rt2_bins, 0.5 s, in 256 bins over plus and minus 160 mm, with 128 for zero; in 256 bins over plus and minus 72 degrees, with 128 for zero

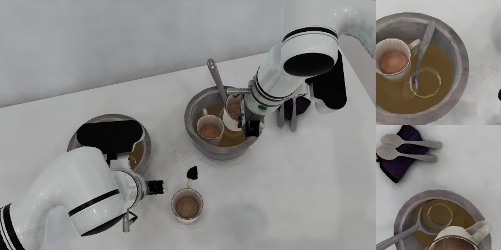R 398 -131 204, 22 0 -97, -95 22 -22, 5. L 344 89 135, 30 -13 -94, -22 -97 7, 24. Camera 118 62 801, 45 -13 -88, -27 -96 0

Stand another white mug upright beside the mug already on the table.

0 82 134 127 125 132 191 255 176 170 118 137 125 88 155
